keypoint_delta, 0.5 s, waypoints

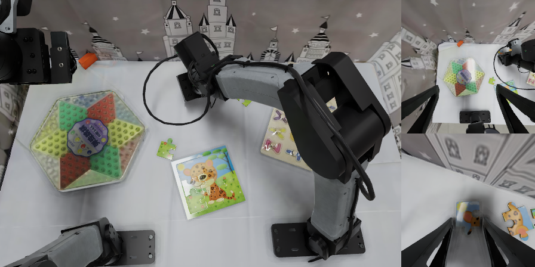R -8 669 396, -20 86 47, 93 2 37, 52. L -244 370 251, -2 88 47, 100 0 5, 98. Camera 684, 1 94 35, 100 -1 0

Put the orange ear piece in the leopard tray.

R499501501498501498507501500 L500500500
